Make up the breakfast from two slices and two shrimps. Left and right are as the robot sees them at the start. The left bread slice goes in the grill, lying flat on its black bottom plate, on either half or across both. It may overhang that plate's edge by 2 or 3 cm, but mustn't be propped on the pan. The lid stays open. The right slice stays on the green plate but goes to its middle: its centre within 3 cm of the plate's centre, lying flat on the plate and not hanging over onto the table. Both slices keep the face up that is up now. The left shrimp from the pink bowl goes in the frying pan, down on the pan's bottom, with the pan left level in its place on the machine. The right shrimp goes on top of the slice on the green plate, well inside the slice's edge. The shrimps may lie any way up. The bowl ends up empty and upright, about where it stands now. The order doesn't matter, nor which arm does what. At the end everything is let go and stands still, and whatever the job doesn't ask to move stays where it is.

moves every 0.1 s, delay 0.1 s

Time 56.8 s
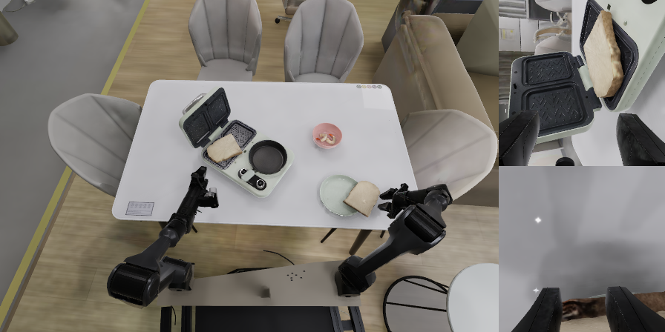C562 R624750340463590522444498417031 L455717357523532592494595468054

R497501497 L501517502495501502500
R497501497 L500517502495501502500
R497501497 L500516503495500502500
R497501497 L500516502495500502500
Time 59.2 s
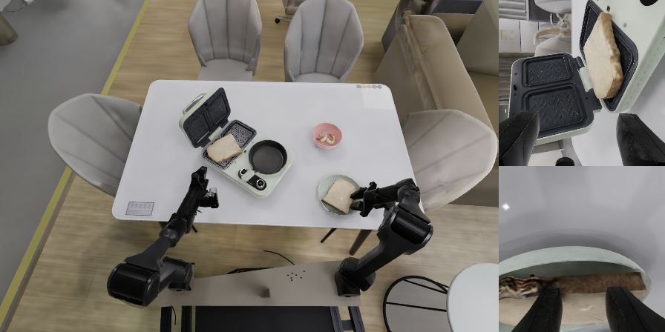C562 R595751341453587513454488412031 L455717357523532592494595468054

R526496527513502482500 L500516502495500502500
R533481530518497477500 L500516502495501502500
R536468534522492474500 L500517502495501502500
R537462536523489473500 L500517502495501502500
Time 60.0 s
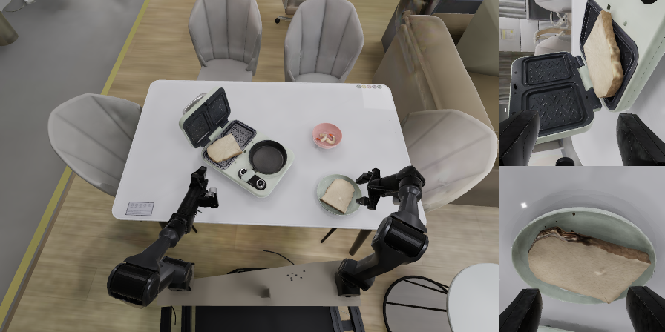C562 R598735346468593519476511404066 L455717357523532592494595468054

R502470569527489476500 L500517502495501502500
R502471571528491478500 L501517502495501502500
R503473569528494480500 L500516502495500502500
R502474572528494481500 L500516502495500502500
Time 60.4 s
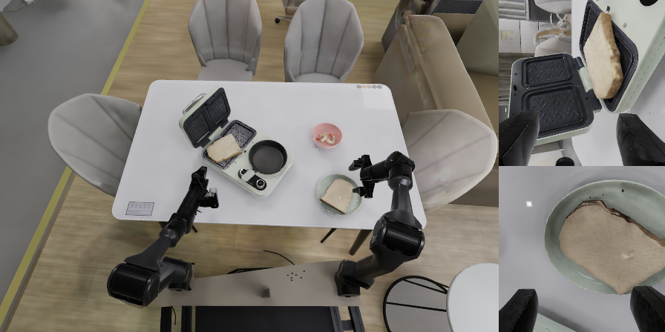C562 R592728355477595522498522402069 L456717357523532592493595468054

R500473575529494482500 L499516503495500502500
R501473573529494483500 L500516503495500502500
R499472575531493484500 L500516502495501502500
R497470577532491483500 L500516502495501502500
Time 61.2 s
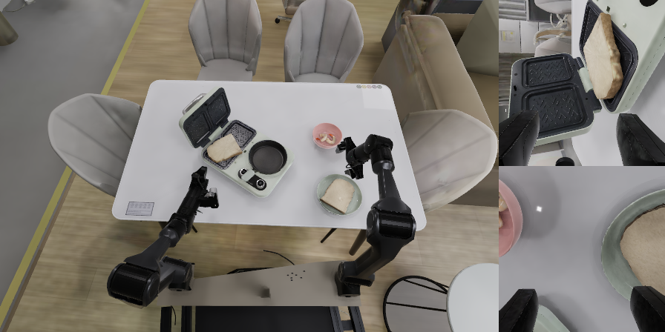C562 R584724372488595529526531408069 L456717357523532592493595468054

R498469572532491487500 L500516502495500502500
R501469562531494490500 L500516502495500502500
R499468565532493490500 L500516502495501502500
R497466571533491488500 L501517502495501502500
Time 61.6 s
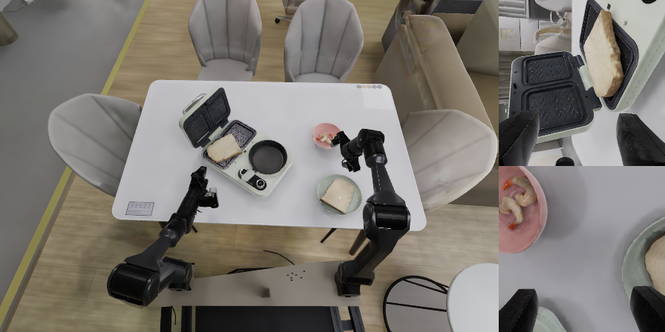C562 R582725379491594532538533414069 L455717357522532592494595468054

R498466566532493490500 L501516502495501502500
R497465564532493490500 L500516502495501502500
R500464558531495493500 L500516503495500502500
R499463560532494492500 L500516503495500502500
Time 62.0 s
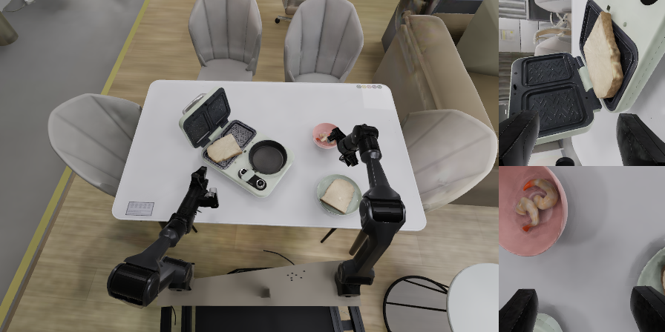C562 R580725386494594534548533419069 L455717357523532592494595468054

R498462560532494492500 L500516502495501502500
R497462561532493492500 L500516502495501502500
R498461559532494493500 L500516502495501502500
R498460557532494494500 L500516503495500502500
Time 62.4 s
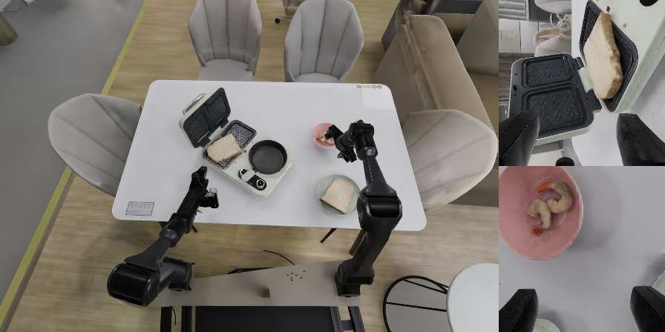C562 R579726390495593536554533423069 L456717357523532592493595468054

R498459556532495494500 L500516503495500502500
R498458556532495494500 L500516502495500502500
R498457556532495494500 L499516503495500502500
R498457554531496495500 L500516503495500502500
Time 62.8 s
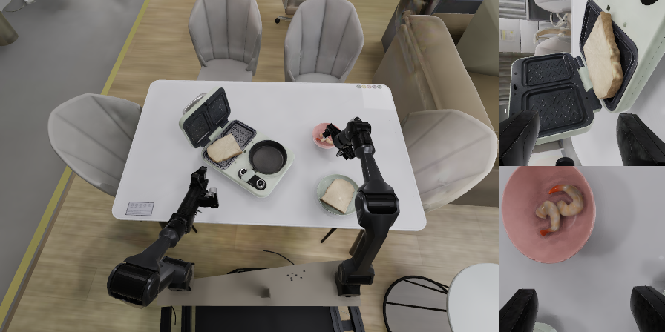C562 R578727393496593538559533426069 L455717357523532592494595468054

R499457550531497496500 L500516502495500502500
R500457548530498497500 L500516502495501502500
R500457546530499497500 L500516502495501502500
R501457546530499497500 L501516502495501502500
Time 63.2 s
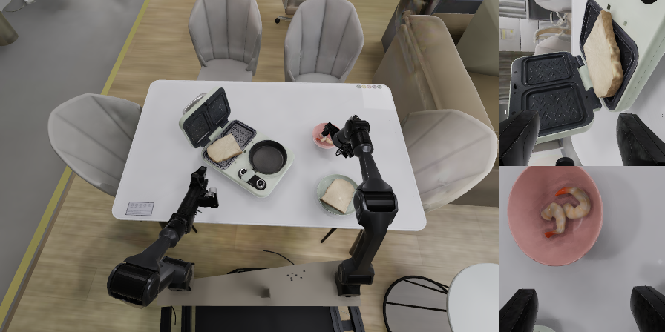C562 R578727394496592538561533428069 L455717357523532592494595468054

R501456546530499498500 L500516503495500502500
R500456546530499498500 L500517502495500502500
R500457545530499498500 L499517503495500502500
R500457545530499498500 L500516503495500502500
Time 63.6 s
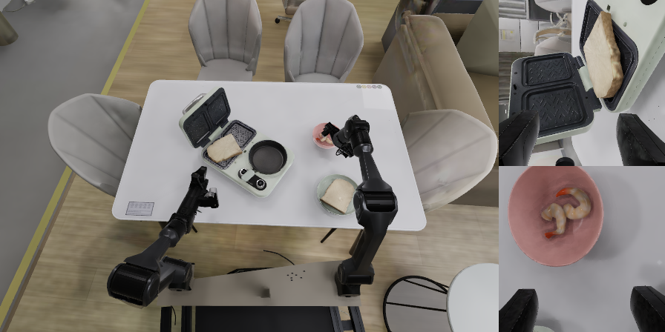C562 R578727395496592538561532428069 L455717357523532592494595468054

R501457545530499498500 L500516502495501502500
R500457545530499498500 L500516502495501502500
R500457545530499498500 L500516503495500502500
R501457545530499498500 L500516503495500502500
R500457545530499498500 L500516502495500502500
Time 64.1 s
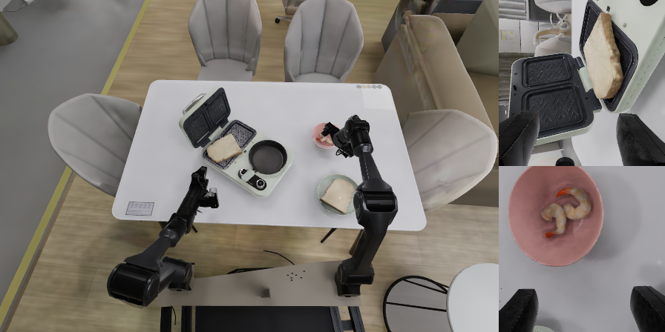C562 R578727395496592538561532428069 L455717357523532592494595468054

R500500500500500500500 L500516502495501502500
L500516502495501502500
R500494509505500500500 L500517502495501502500
R500482530518500499500 L500516502495500502500
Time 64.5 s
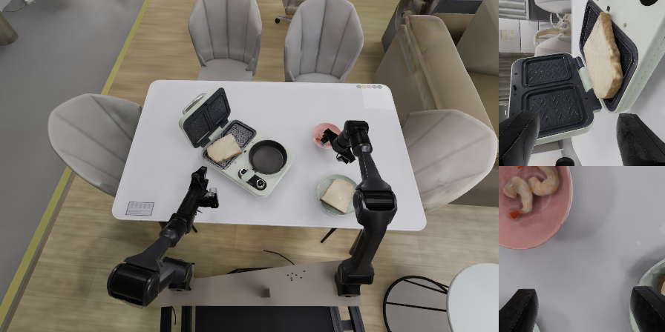C562 R577732386495597523562521424069 L456717357523532592494595468054

R500478535521500499500 L500516503495500502500
R500477535521500499500 L500516503495500502500
R501477535521500499500 L500516503495500502500
R501477535521500499500 L500516502495500502500
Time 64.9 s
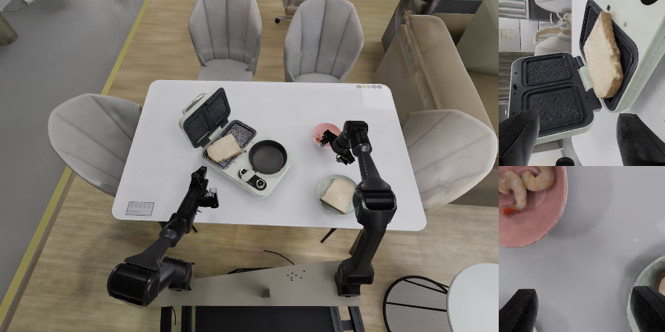C562 R577732386495598521562520424069 L455717357523532592494595468054

R501477535521500499500 L500516502495501502500
R500477535521500499500 L501517502495501502500
R501477535521500499500 L501516502495501502500
R501478535521500499500 L500516502495501502500
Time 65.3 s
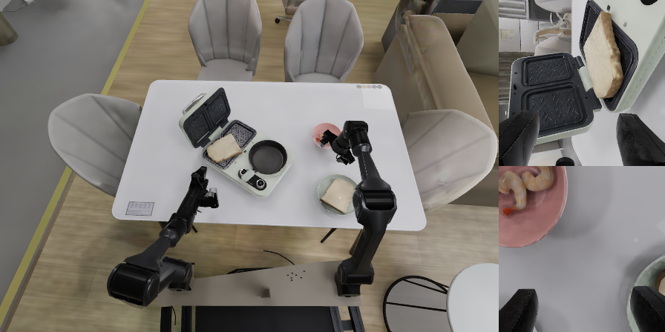C562 R577732386495598521562520424069 L455717357523532592494595468054

R500477535521500499500 L500517503495500502500
R500478537521500497500 L500516503495500502500
R499477544523499492500 L500516502495501502500
R497476553526499487500 L500516502495501502500
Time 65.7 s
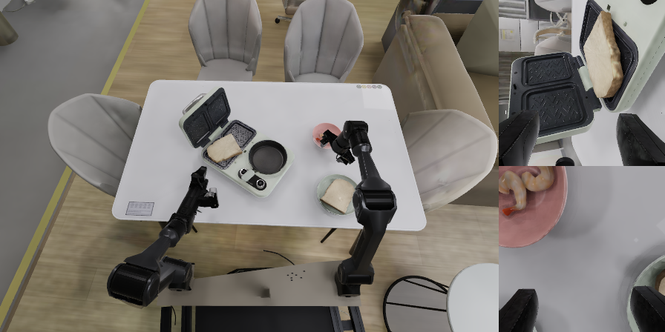C562 R577732386496598522562520424069 L455717357523532592494595468054

R493474560529498482500 L500516502495501502500
R490473562531497482500 L500516503495500502500
R490471559530496487500 L500516503495500502500
R492469553529495493500 L500516503495500502500
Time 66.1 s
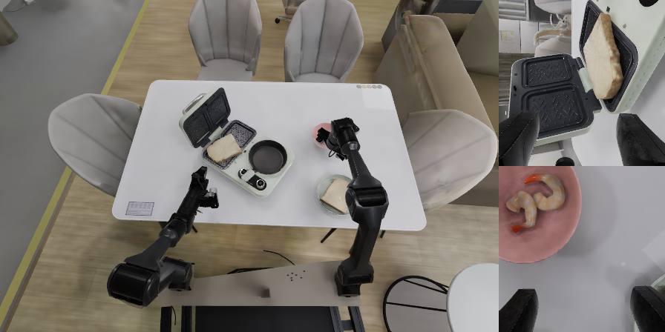C562 R576733391513596525565511425069 L456717357523532592494595468054

R493469548527494497500 L499516503495500502500
R494469545526494499500 L500516503495500502500
R494469544525494500500 L500517502495500502500
R494470544525494500500 L500516503495500502500
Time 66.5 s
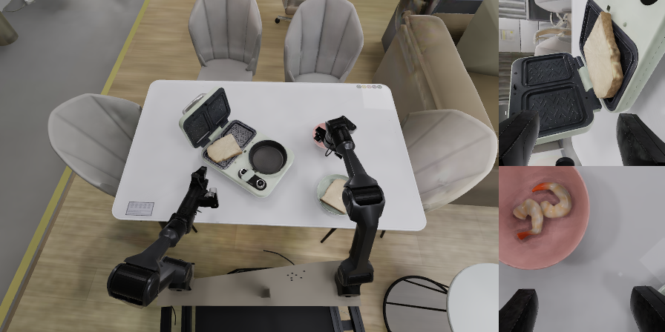C562 R576733393517595527566510425069 L455717357523532592494595468054

R495470543525494500500 L500516503495501502500
R494471542525494500500 L501516502495501502500
R494471543525494500500 L501516502495501502500
R494471542525494500500 L501517502495501502500
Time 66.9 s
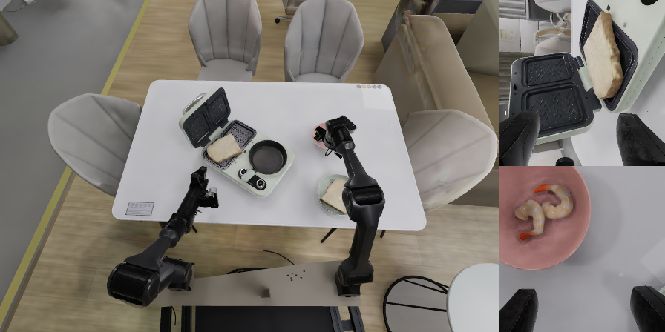C562 R576733393517595528566510425069 L455717357523532592494595468054

R495471542525494500500 L500516503495500502500
R495471542525494500500 L500516503495500502500
R495471542525494500500 L500516502495500502500
R494471542524494500500 L500516502495501502500
R494470542524494500500 L501516502495501502500
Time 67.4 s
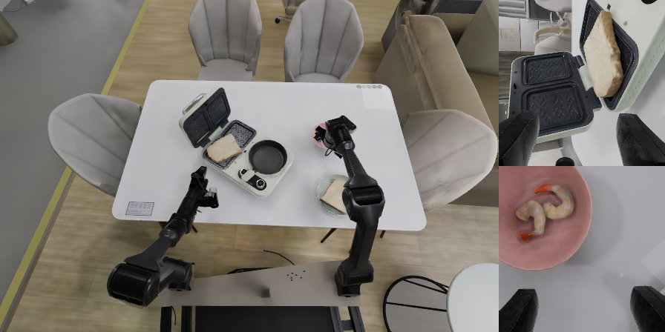C562 R576733394517594528566511425069 L455717357523532592494595468054

R495470541524494500500 L501516502495501502500
R495471541524494500500 L501516502495501502500
R495471541524494500500 L500516503495500502500
R494471541524494500500 L500517503495500502500
R494471541524494500500 L500516502495501502500
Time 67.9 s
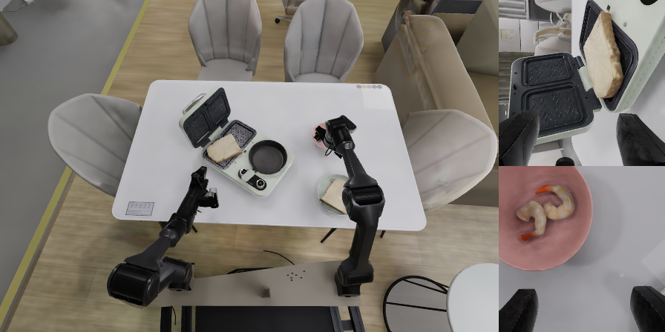C562 R576733394517594528566511425069 L455717357523532592494595468054

R494471541524494500500 L500516502495501502500
R494471541524494500500 L500516503495501502500
R500500500500500500500 L500516502495500502500
R500500500 L500516502495500502500
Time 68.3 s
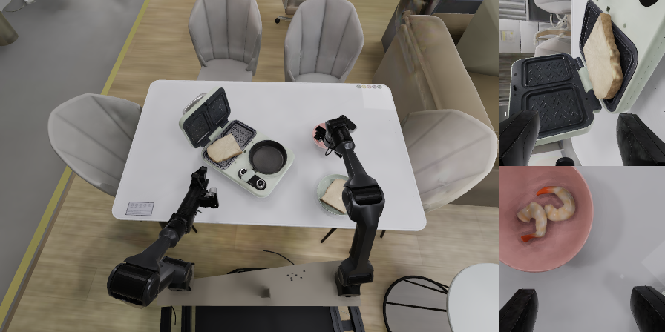C562 R576733394517594528566510425069 L456717357523532592494595468054

R499499503 L500516503495500502500
R498497505 L500516503495500502500
R499497504 L500516502495501502500
R499496503 L500516502495501502500
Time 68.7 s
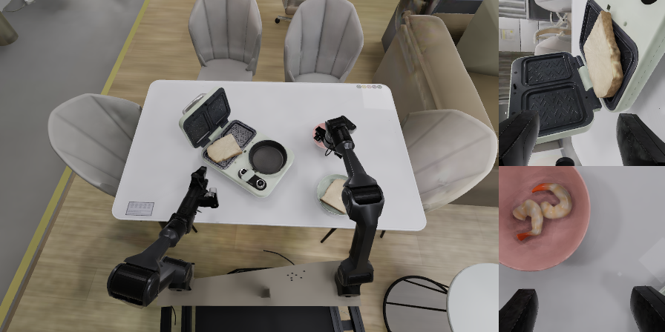C562 R576733393517595527566509425069 L455717357523532592494595468054

R499496503 L500516502495501502500
R499496503 L500516503495500502500
R499496503 L500516503495500502500
R499496503 L500516502495500502500
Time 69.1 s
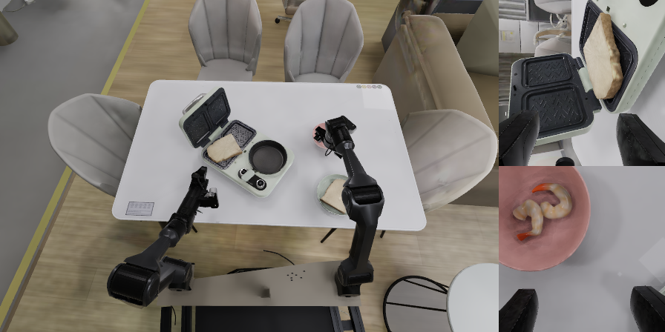C562 R576733393517595527566509425069 L456717357523532592494595468054

R499496503 L500516503495500502500
R499497503 L500516503495500502500
R499497502 L500516502495501502500
R499498502 L501516502495501502500
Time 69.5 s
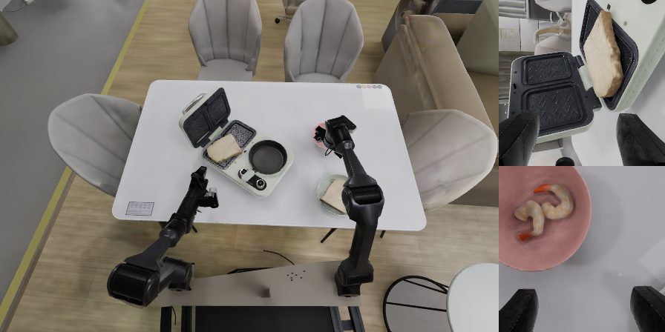C562 R576733394517595527566510425069 L455717357523532592494595468054

R499498502 L501516502495501502500
R499498502 L501516502495501502500
R499498502 L500516503495500502500
R500498502 L500516503495500502500
R500498502 L500516503495501502500
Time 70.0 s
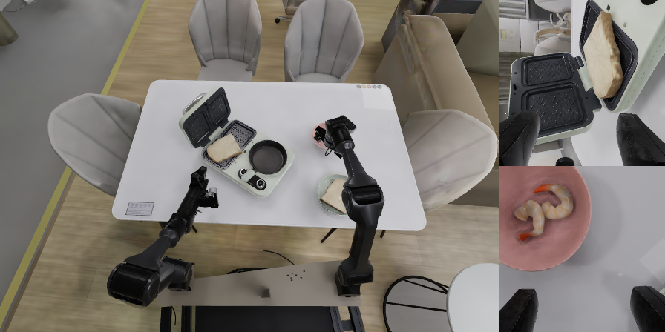C562 R576733394517595527566510425069 L455717357523532592494595468054

R499498502 L500516502495501502500
R499498502 L500516502495501502500
R499498502 L500516503495500502500
R499498502 L500516503495500502500
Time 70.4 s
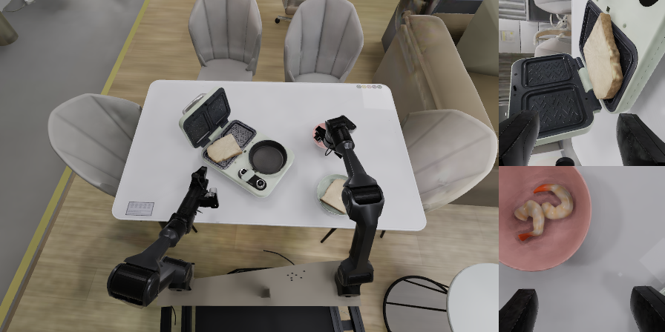C562 R576733394517595527566510425069 L456717357524532592494595468054

R500498502 L500516503495500502500
R500498502 L499516503495500502500
R500498502 L500516503495500502500
R499498502 L500516502495500502500
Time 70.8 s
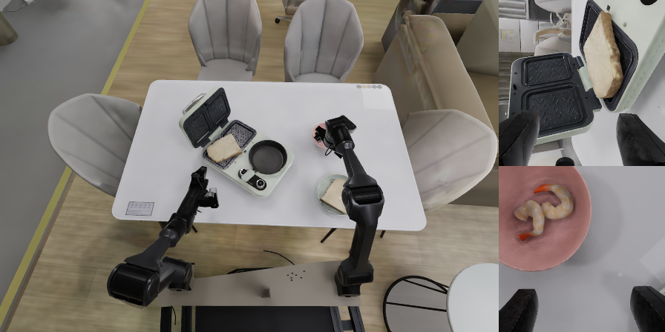C562 R576733394517595527566510425069 L455717357523532592494595468054

R499498502 L500516502495500502500
R499498502 L500516503495501502500
R500498502 L501516502495501502500
R500498502 L501516502495501502500
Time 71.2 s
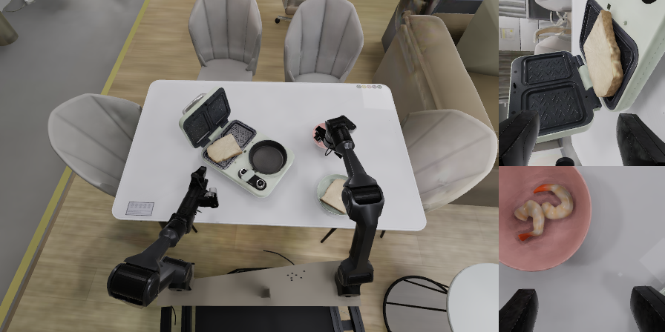C562 R576733394517595527566510425069 L455717357523532592494595468054

R500498502 L501516502495501502500
R499498502 L500516503495500502500
R499498502 L500516503495500502500
R499498502 L500516503495501502500
R500498502 L501516502495501502500
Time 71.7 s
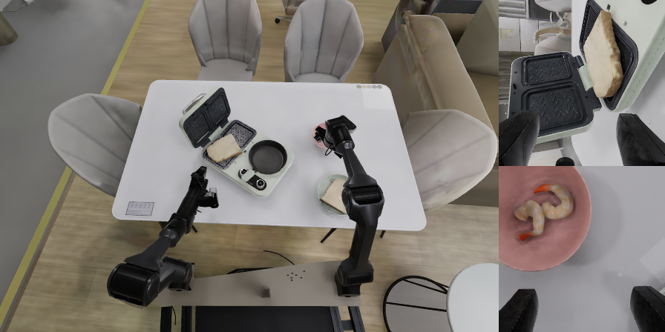C562 R576733394517595527566510425069 L455717357523532592494595468054

R500498502 L501516502495501502500
R500498502 L500516503495500502500
R499498502 L500516503495500502500
R499498502 L500516503495500502500
